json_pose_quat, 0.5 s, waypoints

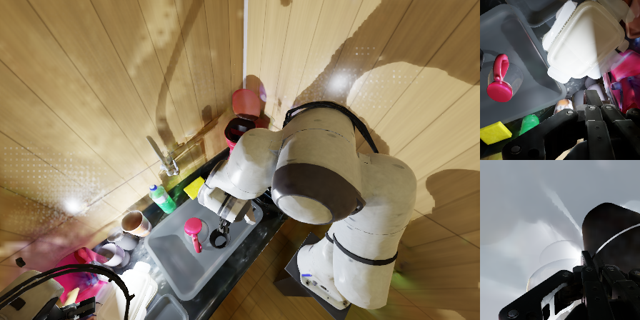R 386 -107 70, 8 44 -89, -76 60 23, 4. L 382 263 405, 19 -9 -98, 43 90 0, 0. Camera 150 0 921, 43 -43 -79, -71 -70 0
{"right": {"position": [0.386, -0.107, 0.070], "rotation": [0.132, -0.403, 0.886, 0.190], "gripper": 0.004}, "left": {"position": [0.382, 0.263, 0.405], "rotation": [0.102, 0.217, 0.971, -0.023], "gripper": 0.000}}

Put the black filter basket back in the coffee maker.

{"right": {"position": [0.387, -0.106, 0.191], "rotation": [0.132, -0.402, 0.886, 0.190], "gripper": 0.000}}
